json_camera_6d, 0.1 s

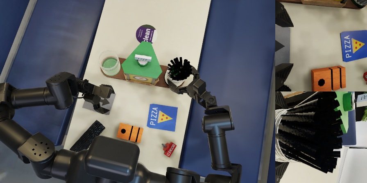R 184 -99 1193, -61 -59 53, 74 -67 11, 100. L -139 51 1189, 42 27 87, -27 95 -16, 84. Camera 1259, -1 -17 -98
{"right": {"position": [0.184, -0.099, 1.193], "rotation": [-0.291, -0.454, -0.842, 0.736, -0.668, 0.106], "gripper": 0.100}, "left": {"position": [-0.139, 0.051, 1.189], "rotation": [0.866, 0.170, -0.470, -0.273, 0.948, -0.161], "gripper": 0.084}}

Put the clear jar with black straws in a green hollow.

{"right": {"position": [0.184, -0.099, 1.193], "rotation": [-0.290, -0.454, -0.843, 0.736, -0.668, 0.107], "gripper": 0.058}, "left": {"position": [-0.141, 0.055, 1.191], "rotation": [0.864, 0.187, -0.469, -0.293, 0.942, -0.164], "gripper": 0.085}}
